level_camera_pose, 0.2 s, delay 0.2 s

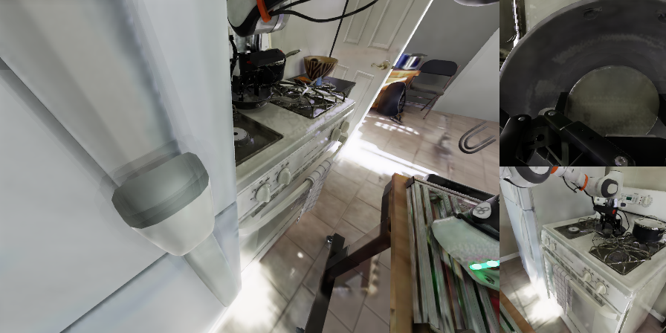R 3 260 669, 3 100 1, -70 3 -71, 87. Camera 276, 2 70 72, 100 -2 0
R501565417503600501430503429087

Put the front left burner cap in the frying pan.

R501568417500600500431500428046
